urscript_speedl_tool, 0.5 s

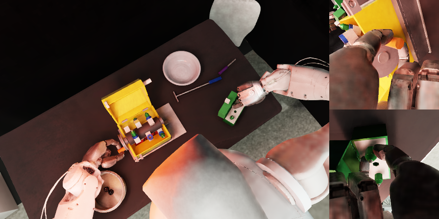R 336 992 304, -8 100 5, 100 7 5, 14, tips -48 -82 194, -46 -104 195, -28 -77 96, -8 -81 89, 10 -88 81. L -176 946 96, 64 76 11, -57 37 74, 15, tips -49 81 192, -48 104 192, -29 79 95, -10 81 92, 9 87 81. Camera 1038, 0 96 27, 100 0 0

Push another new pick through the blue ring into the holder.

speedl(in_tool([0.002, -0.003, -0.051, 0.00, 0.00, 0.00]), a=5) # right
rq_move(255) # right
set_thumb([0.000, 0.000, 0.000]) # right
set_index([0.000, 0.000, 0.000]) # right
set_middle([0.000, 0.000, 0.000]) # right
set_ring([0.000, 0.000, 0.000]) # right
set_little([0.000, 0.000, 0.000]) # right
speedl(in_tool([0.000, 0.000, 0.000, 0.00, 0.00, 0.00]), a=5) # left
rq_move(255) # left
set_thumb([0.000, 0.000, 0.000]) # left
set_index([0.000, 0.000, 0.000]) # left
set_middle([0.000, 0.000, 0.000]) # left
set_ring([0.000, 0.000, 0.000]) # left
set_little([0.000, 0.000, 0.000]) # left
